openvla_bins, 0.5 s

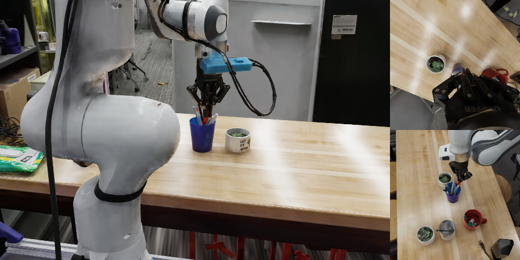R 37 -51 1136, -3 93 37, -91 12 -39, 9. Camera 529, 0 -92 -38

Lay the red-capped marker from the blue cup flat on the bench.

137 82 89 127 128 128 0
